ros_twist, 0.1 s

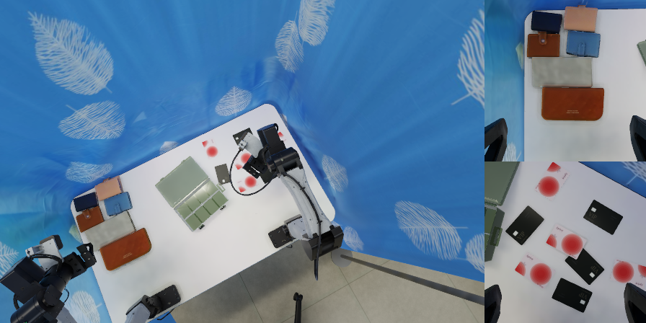R 308 -286 226, 40 22 -89, 49 -87 0, 98. L 268 356 322, 48 0 -88, 1 -100 0, 98. Camera 106 -144 1192, 20 -9 -97, -46 -89 -1

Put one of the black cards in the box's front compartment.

right_twist: {linear: {x: 0.075, y: 0.188, z: -0.209}, angular: {x: 0.00, y: 0.03, z: 1.36}}
right_gripper: {position: 0.098}
left_twist: {linear: {x: 0.000, y: 0.000, z: 0.000}, angular: {x: 0.00, y: 0.00, z: 0.00}}
left_gripper: {position: 0.098}
